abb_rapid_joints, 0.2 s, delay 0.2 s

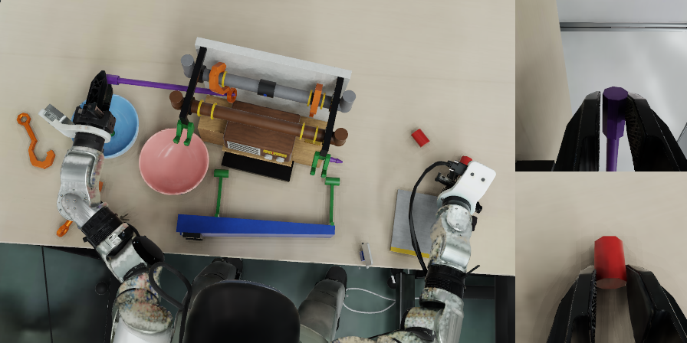R joints -27 -47 9 34 54 18 -8, 379 -373 11, 81 -30 -50, -35 -94 0, 21. L joints -41 22 58 20 -91 49 21, 412 314 163, 100 1 1, -1 2 100, 17. Camera 77 -5 940, 26 3 -97, 13 -99 0
T_ROB_R: MoveAbsJ [-27.4,-46.6,8.6,33.9,54.0,17.7,-7.6], vmax, fine, tool0;
T_ROB_R: g_MoveTo 20.7;
T_ROB_L: MoveAbsJ [-40.6,21.6,58.3,20.3,-91.1,49.1,20.8], vmax, fine, tool0;
T_ROB_L: g_MoveTo 16.6;

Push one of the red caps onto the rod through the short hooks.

T_ROB_R: g_MoveTo 7.0;
T_ROB_L: MoveAbsJ [-40.6,17.9,57.5,15.9,-90.4,48.0,22.9], vmax, fine, tool0;
T_ROB_L: g_MoveTo 1.2;
